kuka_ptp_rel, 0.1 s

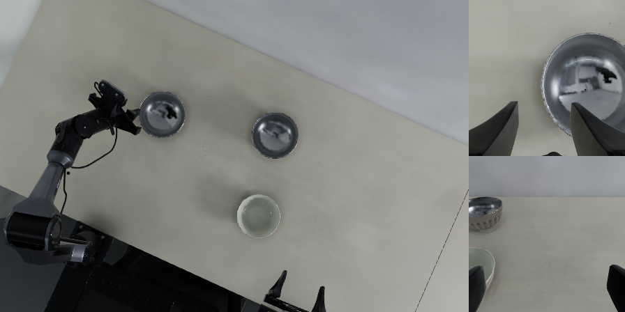R joints 4 1 0 1 21 0, 176 -289 177, 95 5 -30, 5 -100 -2, 100. L joints 15 102 -62 -36 34 51, 410 334 124, 48 -20 -85, -20 -97 11, 42. Camera 373 -3 1327, 3 1 -100, 42 -91 0

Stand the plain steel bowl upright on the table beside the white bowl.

L: PTP_REL {A1 -0.16, A2 0.59, A3 -0.29, A4 -0.03, A5 -0.29, A6 0.03}
L: GRIP(39.6)
